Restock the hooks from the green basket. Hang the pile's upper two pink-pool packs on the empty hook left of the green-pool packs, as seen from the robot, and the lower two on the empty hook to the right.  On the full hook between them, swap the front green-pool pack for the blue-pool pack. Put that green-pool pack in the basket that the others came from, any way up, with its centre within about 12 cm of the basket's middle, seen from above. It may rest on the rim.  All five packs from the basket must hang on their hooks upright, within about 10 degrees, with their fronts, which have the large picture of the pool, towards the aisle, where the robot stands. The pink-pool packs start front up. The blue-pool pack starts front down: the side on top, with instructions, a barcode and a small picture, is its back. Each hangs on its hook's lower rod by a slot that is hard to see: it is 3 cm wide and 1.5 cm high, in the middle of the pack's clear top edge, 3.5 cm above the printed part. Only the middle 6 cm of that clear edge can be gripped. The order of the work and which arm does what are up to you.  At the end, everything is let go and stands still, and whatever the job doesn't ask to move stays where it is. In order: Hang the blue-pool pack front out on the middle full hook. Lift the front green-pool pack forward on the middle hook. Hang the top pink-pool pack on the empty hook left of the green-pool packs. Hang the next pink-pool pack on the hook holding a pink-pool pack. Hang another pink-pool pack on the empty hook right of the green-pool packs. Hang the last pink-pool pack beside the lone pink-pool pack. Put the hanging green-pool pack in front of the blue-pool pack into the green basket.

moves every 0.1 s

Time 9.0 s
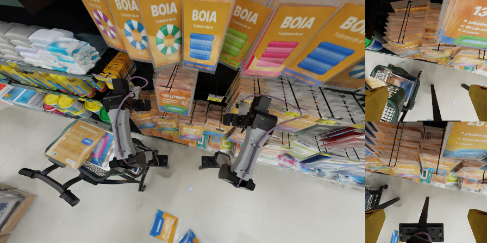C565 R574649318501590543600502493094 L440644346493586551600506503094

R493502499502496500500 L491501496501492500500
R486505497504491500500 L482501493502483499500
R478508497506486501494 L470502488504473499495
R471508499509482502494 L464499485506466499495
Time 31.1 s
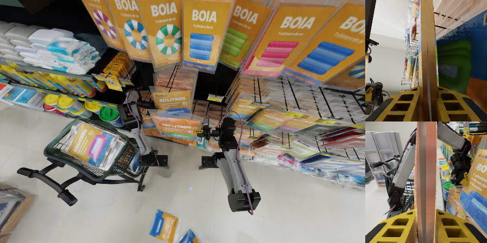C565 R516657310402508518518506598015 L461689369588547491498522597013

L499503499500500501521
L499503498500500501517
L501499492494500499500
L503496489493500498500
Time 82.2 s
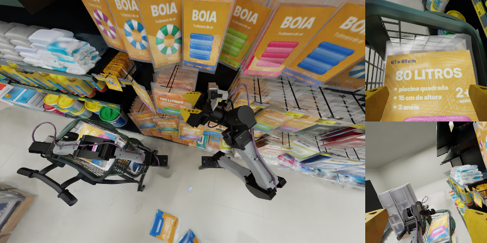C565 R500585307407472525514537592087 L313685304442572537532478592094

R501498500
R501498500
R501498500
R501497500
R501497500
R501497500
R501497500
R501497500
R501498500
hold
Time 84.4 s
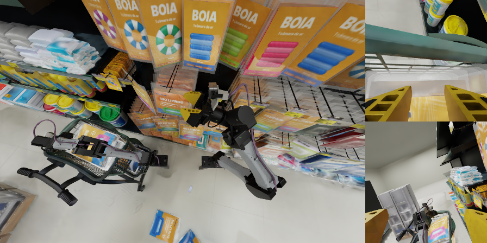C565 R500584307408471525514536592087 L288703318443572540531473591035

L495541510499498495489
L499535508499498496490
L501529508
L503522507499499500495
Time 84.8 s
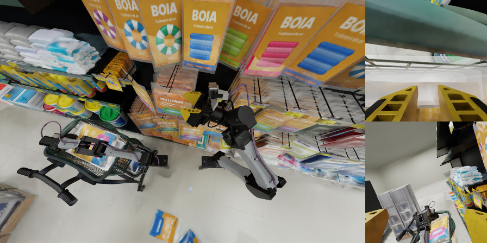C565 R500584307408471525514536592087 L288713320445574540529472592023

L507522505
L513518500
L522518497498499497500
L531519492498499495500
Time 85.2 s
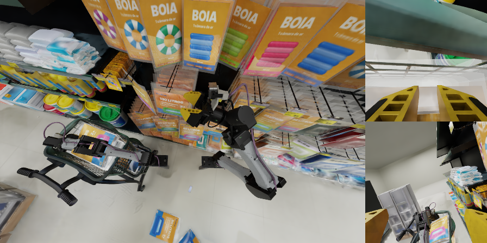C565 R500584307408471525514536592087 L287713320440569540531474591021

L538518487497499492500
L543518484497499491500
L546519483498500489500
L540520488498500489500
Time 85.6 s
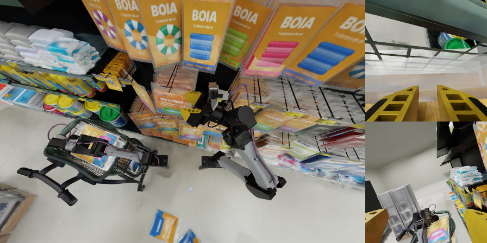C565 R500584307408471525514536592087 L294713317437567540532475592021

L532521492498500488500
L526521496498501488500
L525522497498501487500
L525522496498501487500
L525522496498501487500
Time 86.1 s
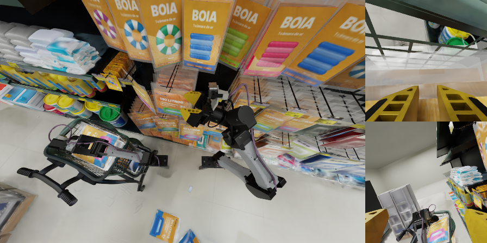C565 R500584307408471525514536592087 L295713316437567540531475592021

L524520497498501488500
L523520497498500488500
L520520499498500489500
L518520499499500489500
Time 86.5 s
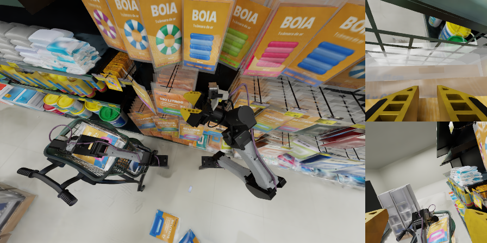C565 R500584307408471525514536592087 L297713316438568540531475592021

L517520499499500489500
L517519498499500490500
L517519499499500490500
L521519497499500490500
L524519496499500490500
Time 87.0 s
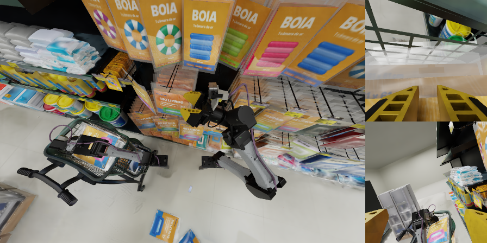C565 R500584307408471525514536592087 L298713315438568539531475592021

L523519496499500490500
L520519498499501490500
L516519499499501490500
L515519500499501491500
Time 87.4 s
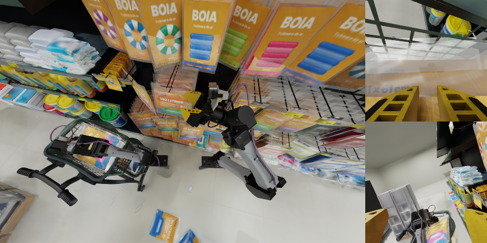C565 R500584307408471525514536592087 L299713315439568539531475592021

L511506498499501491500
L507492496499501491500
L504477494499499490500
L500464493500498491500
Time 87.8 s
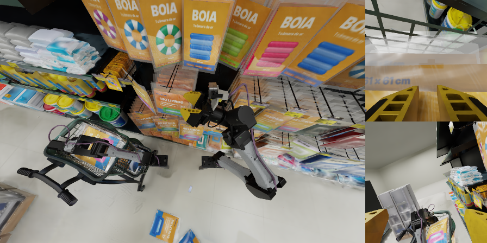C565 R500584307408471525514536592087 L302712313446575538528473592021

L512449493504488489509
L520434493508479488509
L532429492511470486513
L536424491512465487508
